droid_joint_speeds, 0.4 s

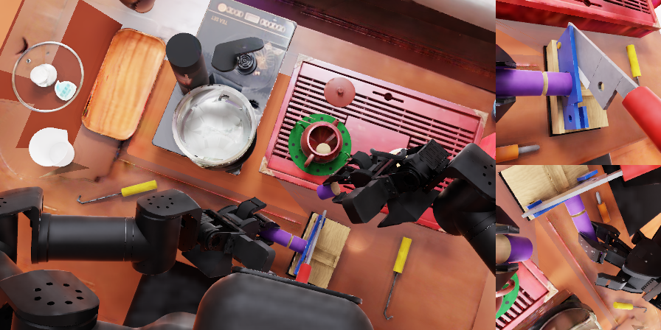R joints -25 -49 57 -99 12 -16 64, 316 -103 152, -18 54 -82, 69 66 28, 29. L joints -19 48 -85 -118 -8 30 -18, 210 4 59, 13 -62 -77, -93 19 -31, 29. Camera 156 37 1252, 15 3 -99, 21 -98 0

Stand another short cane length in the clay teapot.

[-0.96, 0.37, 0.96, -0.01, 0.60, 0.28, 0.18, 0.83, 0.00, 0.00, 0.00, 0.00, 0.00, 0.00, 0.00, 1.00]
